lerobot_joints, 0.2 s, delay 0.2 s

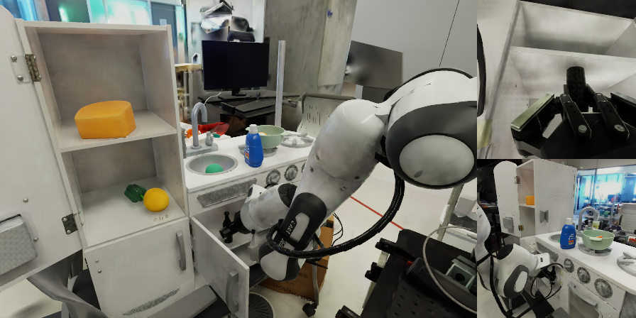R joints 16 76 -15 -88 6 205 17, 779 34 50, 71 -7 -71, 9 100 -1, 30. Camera 273 515 606, 63 -67 -40, -73 -69 0
{"j1.pos": 16.0, "j2.pos": 75.6, "j3.pos": -14.7, "j4.pos": -88.2, "j5.pos": 5.6, "j6.pos": 204.8, "j7.pos": 16.5, "grip.pos": 35}

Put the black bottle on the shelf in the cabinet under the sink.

{"j1.pos": 15.7, "j2.pos": 81.0, "j3.pos": -15.7, "j4.pos": -81.2, "j5.pos": 7.3, "j6.pos": 205.8, "j7.pos": 17.0, "grip.pos": 0}
